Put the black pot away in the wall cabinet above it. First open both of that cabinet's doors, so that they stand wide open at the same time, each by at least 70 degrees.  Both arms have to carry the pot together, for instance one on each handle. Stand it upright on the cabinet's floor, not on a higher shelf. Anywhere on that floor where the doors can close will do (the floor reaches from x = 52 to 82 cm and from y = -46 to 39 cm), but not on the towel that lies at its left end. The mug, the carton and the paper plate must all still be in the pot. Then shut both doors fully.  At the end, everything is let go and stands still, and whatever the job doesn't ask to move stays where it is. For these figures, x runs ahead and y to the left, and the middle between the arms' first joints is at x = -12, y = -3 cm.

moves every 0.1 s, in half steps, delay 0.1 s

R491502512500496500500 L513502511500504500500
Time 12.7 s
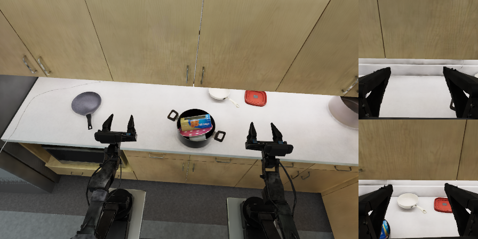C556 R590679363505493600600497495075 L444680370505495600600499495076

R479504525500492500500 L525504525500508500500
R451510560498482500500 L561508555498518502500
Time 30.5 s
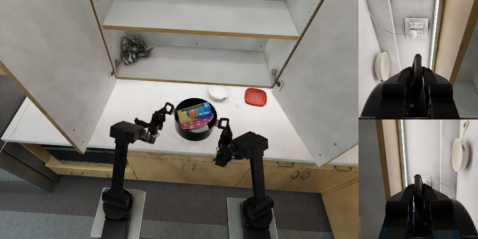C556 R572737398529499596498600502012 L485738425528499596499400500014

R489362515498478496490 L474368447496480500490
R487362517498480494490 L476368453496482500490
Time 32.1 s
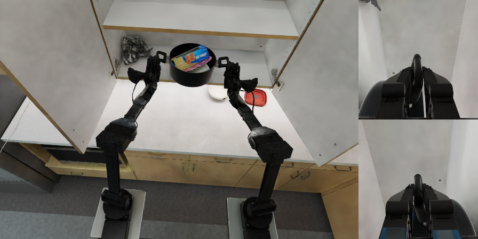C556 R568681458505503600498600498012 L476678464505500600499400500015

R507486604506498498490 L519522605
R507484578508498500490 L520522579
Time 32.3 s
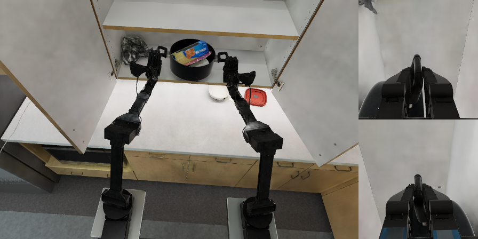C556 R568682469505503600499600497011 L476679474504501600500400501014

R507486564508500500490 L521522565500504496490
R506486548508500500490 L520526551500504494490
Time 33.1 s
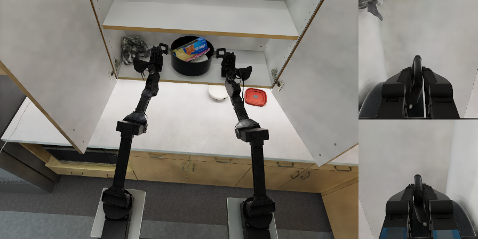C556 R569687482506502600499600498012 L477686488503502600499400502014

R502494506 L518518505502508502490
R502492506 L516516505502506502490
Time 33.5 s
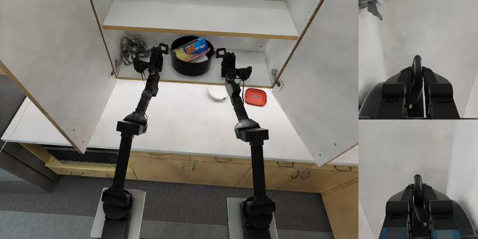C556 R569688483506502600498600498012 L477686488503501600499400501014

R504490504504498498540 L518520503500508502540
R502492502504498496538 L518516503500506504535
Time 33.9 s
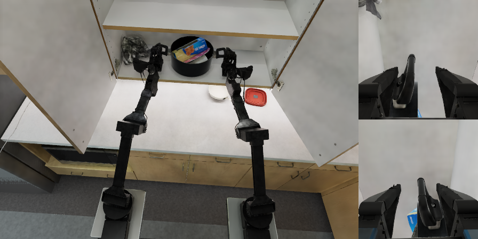C556 R570686483506500600499600500054 L477686488505500600498400500055

R498504500 L508518502
R498502500 L504512500
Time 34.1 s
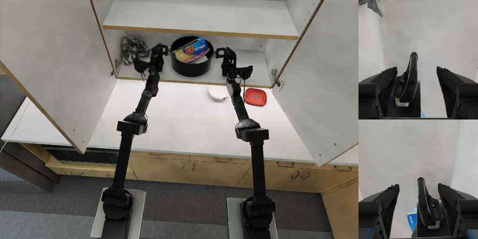C556 R570686483505500600499600500056 L478687488505500600498400500057

L500506500
L502506500
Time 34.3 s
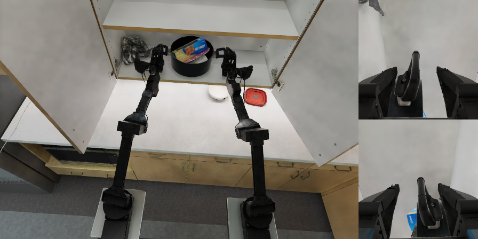C556 R569686483505500600499600500056 L479687488505500600499400500057

L498506500
L502506500
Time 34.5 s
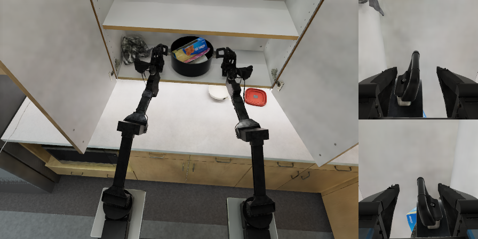C556 R569686483505500600499600500056 L479687488505500600499400500057

L502506500
L498506500
L500506500
hold
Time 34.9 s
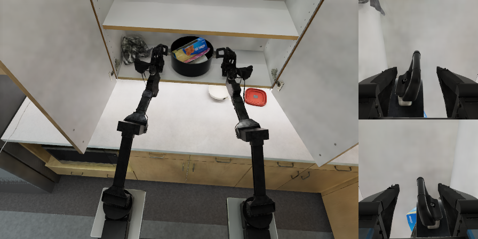C556 R569686483505500600499600500056 L479688488505501600499400501057

hold
hold
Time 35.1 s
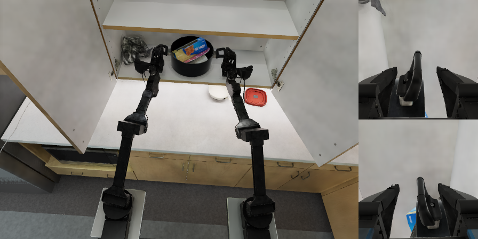C556 R569686483505500600499600500056 L479688488505501600499400501057

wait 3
R500500496 L500498496
R498502492 L498498494
R499500482 L499492486
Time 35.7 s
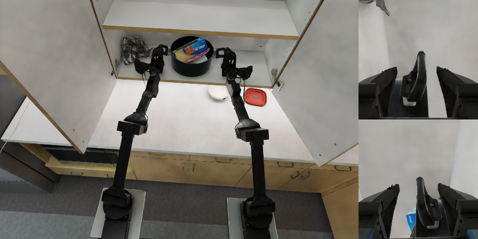C556 R569687483505500600499600500056 L479690489505502600499400502057

R497488472 L501474478
R498470448 L499462468506502504500
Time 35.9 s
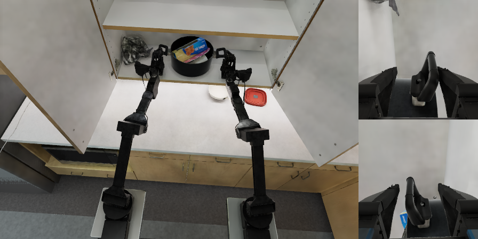C556 R569690482505502600497600498056 L478693488505504600497400504057

R495466430504500496500 L500460458506502504500
R495474396504502494500 L495462440506500506500
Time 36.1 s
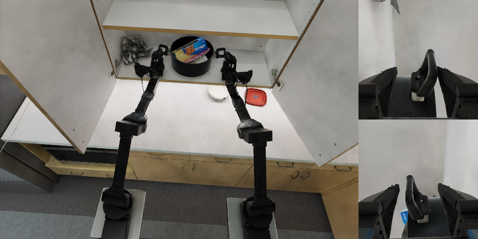C556 R570690478505502600496600498056 L479693485506504600496400504057

R498488372504504494500 L497462424506500508500
R508516358504504496489 L489480392506498508500
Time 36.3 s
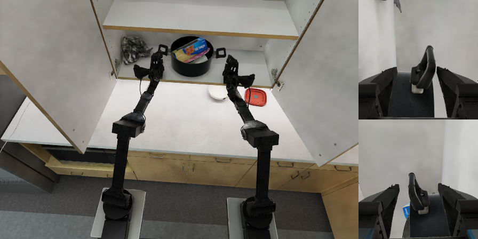C556 R572690469507502600497600498056 L478692480506504600495400504057

R519540353504502498489 L484498367504496504500
R538568360500502502480 L476526359502494500487
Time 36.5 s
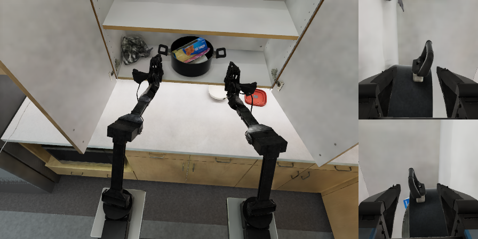C556 R573692457509502600497600499050 L477693471505504600495400505057

R550582366498504504485 L472550361500494494487
R562592371494504506478 L468574367498496490480
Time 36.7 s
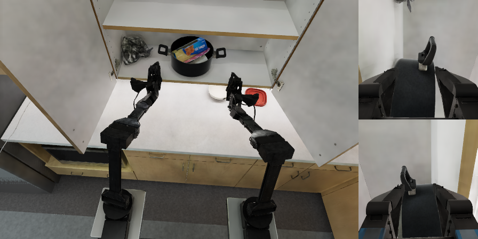C556 R576698445509502600495600498037 L475697459503505600493400505049

R568596373494504508485 L462582372495496488486
R571596377492502508481 L460588374493498488481
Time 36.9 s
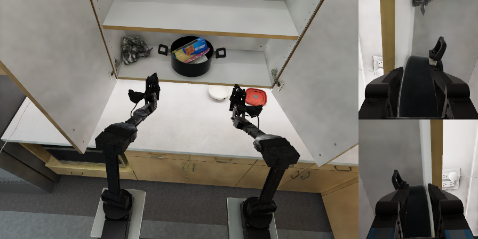C556 R581706434511504599493600497023 L472704447502507600489401507036

R567600377490502508488 L460590376491498486487
R569602379486502511492 L462594376487500489482
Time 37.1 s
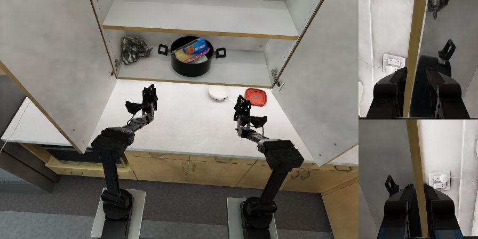C556 R588715424512506599490599495011 L469712436502510599484402510024

R571604377485502513500 L458596376485500489488
R572600375483500513500 L450598376483500489491
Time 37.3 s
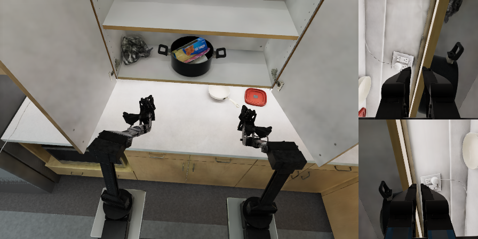C556 R594723414512510599486599491004 L467721425503514599479403514012

R576596372480500511500 L444598376482500491500
R580594370476500509500 L432594375478500493500
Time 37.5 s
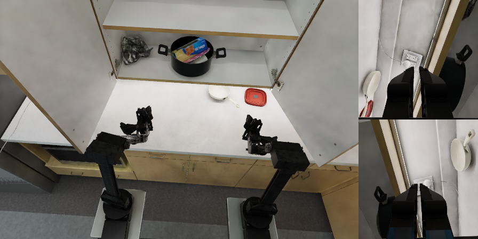C556 R601730404512515598484598487002 L463729414504519598476405520005

R582594366474502511500 L428588373474500495500
R586586364472502511500 L418580372470500499500
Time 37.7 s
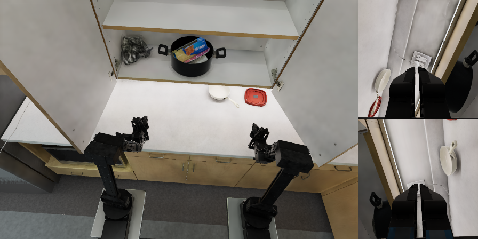C556 R609736394512520597482597482002 L458736403505526596473407526003

R586578360474502511500 L414572370468502501500
R592566362478502509500 L402568372468500505500
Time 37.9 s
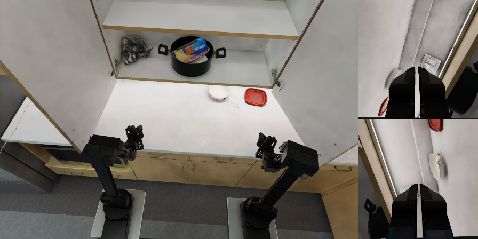C556 R618742383513527596481595476002 L452742392507534594473410534003

R594554366484500507500 L394566375466500506500
R603536379500496506500 L385558397472500505500
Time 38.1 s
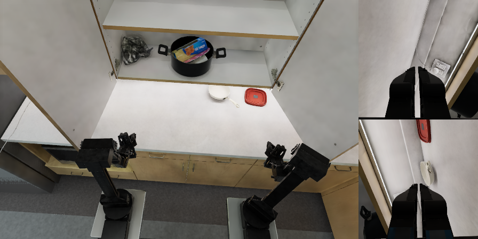C556 R628746372514532594481594471002 L443747382506542591475413542003

R611520391514492505500 L380550415478500503500
R620494407528486503500 L371536444494502498500
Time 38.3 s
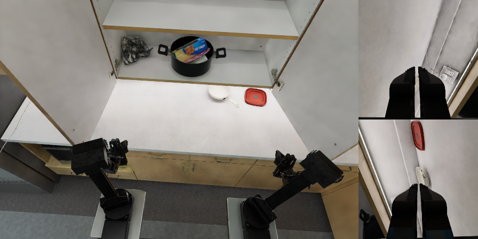C556 R639749362513532594482594471002 L432751374505548588478415548003

R622478412538480500500 L368528462506506494500
R613448429538468496500 L357502478526512491500
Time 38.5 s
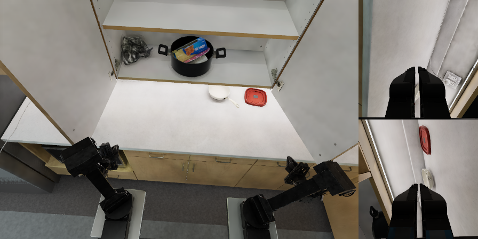C556 R651747354509523597484596479002 L420753369506549587478416549003

R605426441534460494500 L353482481540518490500
R583394466522454489500 L369444472546526494500
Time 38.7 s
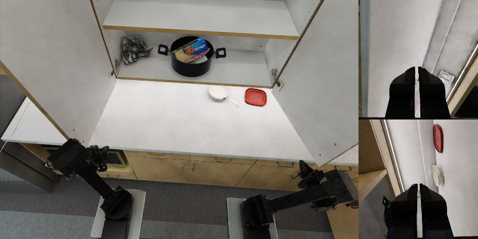C556 R663742347501511599488599489002 L407752368510541591478412542003

R561370485511452485500 L384414461548530500500
R522358501503460486500 L418384456544532508500
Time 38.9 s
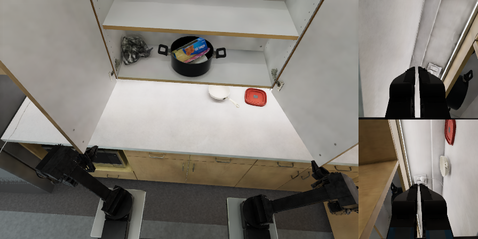C556 R670732345487506599492599493002 L395747366518528594481407531003

R494348506501466484500 L442366453539530512500
R458390500502480490500 L474354453533526519500
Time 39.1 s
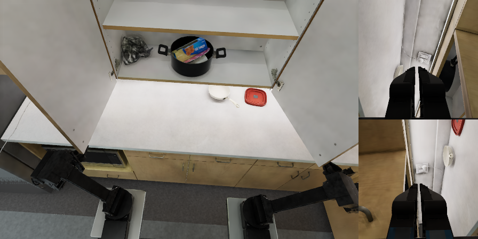C556 R672720344476506597498600493002 L388736362527516595486403521003

R436436493504492494500 L492346450531520523500
R425474485504502502500 L524382459525510517500
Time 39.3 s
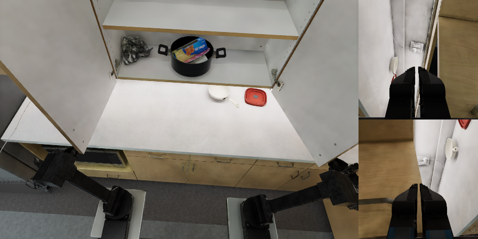C556 R669711344470508595503600493002 L387724358534509594493401513003

R421492484506504506500 L547418466518504509500
R407498480508506506500 L563460477512498501500
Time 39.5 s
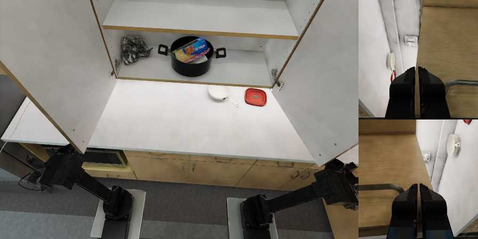C556 R662709343471507595504600493002 L389713355537506593499400506003

R385498481508506508500 L565484483510496498500
R357498486510506508500 L575496487508494496500
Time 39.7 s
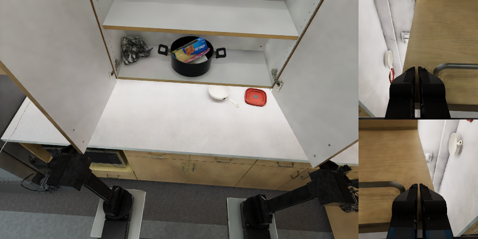C556 R655709341472506596504600495002 L395710353537504593501400504003

R339500491512506507500 L594498490506496494500
R330502504508504510500 L624498494506498494500
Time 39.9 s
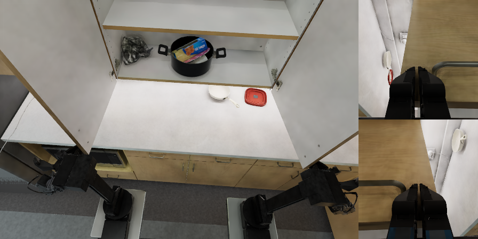C556 R643709339474503597504600498002 L402710352535502593501400502003

R326502514504500510500 L644500502504502496500
R327504528502488510500 L659502515502516496500
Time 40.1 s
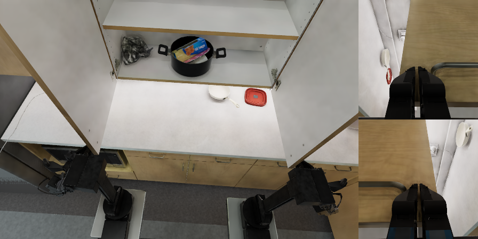C556 R628708340475502597504600499002 L412709351535502594501400502003

R328504540502476510500 L665502525502530494500
R328504556502464510500 L662502537502536494500
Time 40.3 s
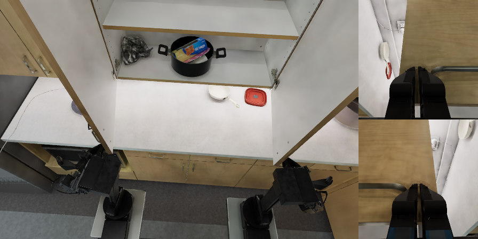C556 R614708342472502596504600499002 L427709353540502591502400502003

R331506564500458510500 L656502545502538492500
R345506571498462510500 L643502554500532492500
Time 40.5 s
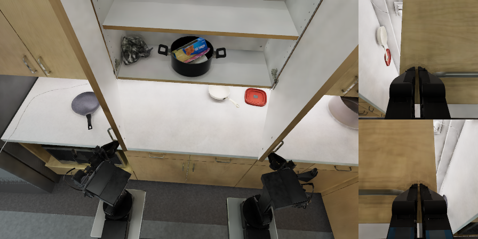C556 R600708347461501592505600501002 L441709357551502586503400501003

R357506574499470512500 L631502560498524490500
R373506580497484512500 L619504571498512492500
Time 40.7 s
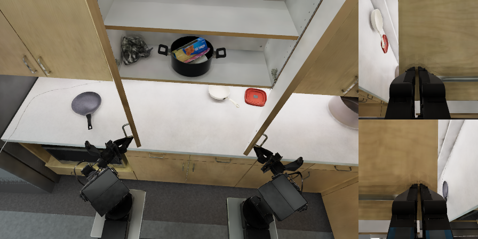C556 R586708354450501587505600502002 L455709361561501580502400500003

R382510583495494512500 L614506579498502494500
R388512597494502510500 L610506597496496494500
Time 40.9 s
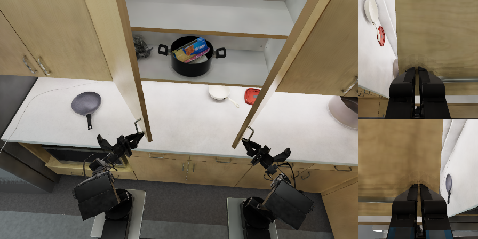C556 R575707361446499584503600503002 L466709367564500577501400499003

R391512611492504508500 L611506609496492496500
R398512627492506506500 L606508623496490496500
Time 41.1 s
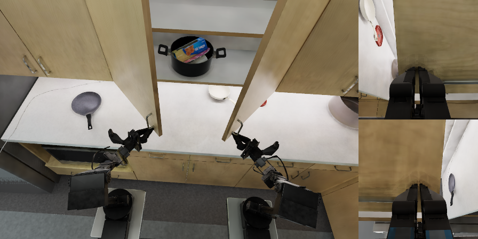C556 R565707369445498584502600504002 L477709375564500577501400499003

R404514636492508506500 L602508634496490496500
R414514644494508504500 L592508642496490496500
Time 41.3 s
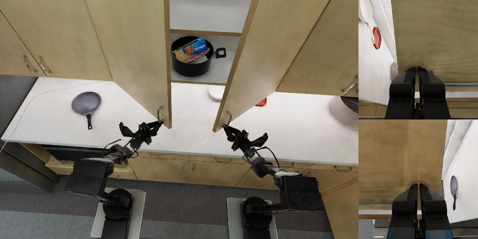C556 R556707380446498584501600503002 L487709385563500577500400500003

R423516650494508504500 L585508646498490498500
R438516645496510504500 L568510643498486500500
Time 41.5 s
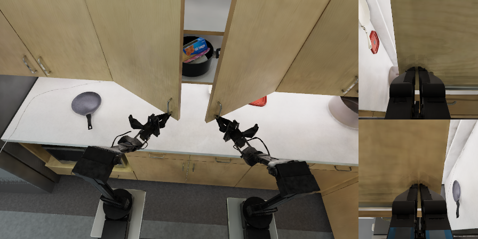C556 R549707393448498586501600502002 L495709396562500579500400501003

R446516637496512502500 L558510638498486500500
R463516602496510502500 L539510604498488500500
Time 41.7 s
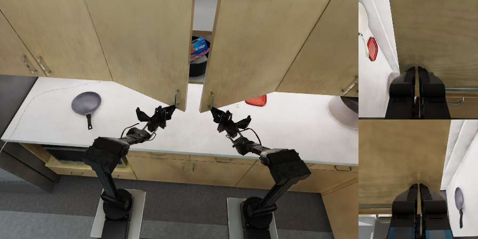C556 R544707406452498587500600502002 L501709408559501581500400501003

R473514569496506502500 L525508575500492500500
R487514527496502500540 L508506534500494500540
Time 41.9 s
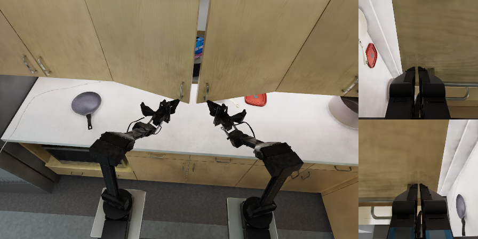C556 R541707415454499589500600501002 L504710417556501583500400502003

R496512498498500500540 L494506506500496500540
R509512470498500500540 L483504481502498500540
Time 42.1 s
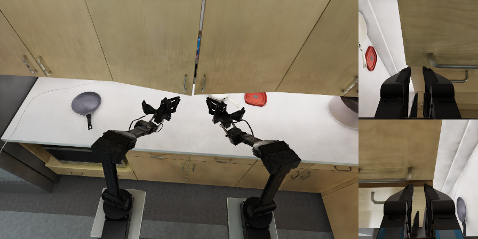C556 R541708417455499589500600501024 L505710419555501583500400502026

R516510451498500502540 L472506461502500500539
R518506453498500502529 L470498463502498498527
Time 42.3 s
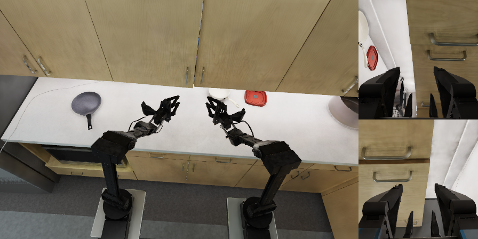C556 R541708415455499589500600501054 L504711417555502583500400503056

R516504463500500502513 L471496473502498498511
R511508477 L479498489
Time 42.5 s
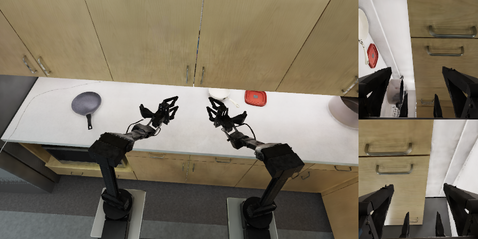C556 R543708411455499589500600501073 L502711413556501583500400502074

R507510486 L486500497
R504510492 L490500502
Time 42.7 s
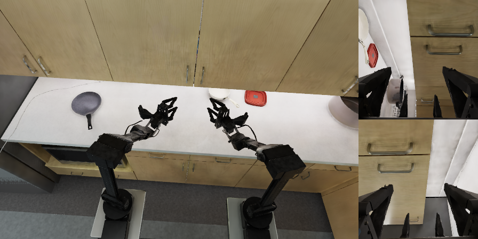C556 R543708410455499589499600501074 L501710412556501583500400502074

R502510492 L492500502
R502510494 L492502502
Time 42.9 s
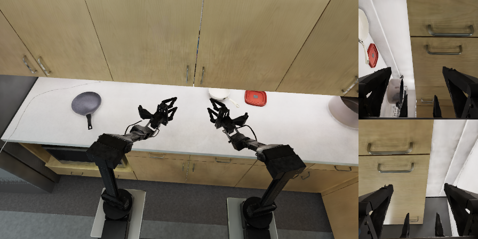C556 R544708410455498589499600501074 L501710412556501583500400502074

R502510494 L492502502
R502508496 L492502504
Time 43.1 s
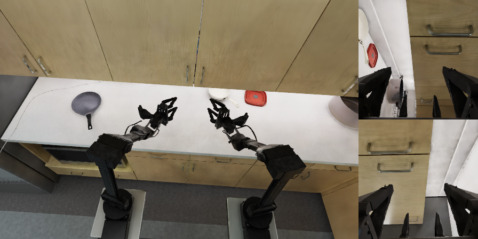C556 R544708409455499589499600501074 L501710412556501583499400501074

R502506496 L494504502
R502504498 L496504502
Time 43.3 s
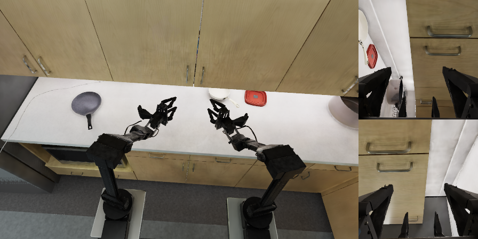C556 R544709409455499589499600501074 L501710412555500583499400501074

hold
hold
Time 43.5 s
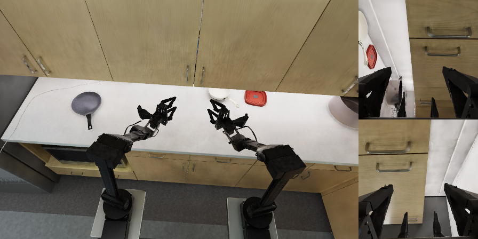C556 R544709409455499589499600501074 L500710412555500584499400501074

hold
hold
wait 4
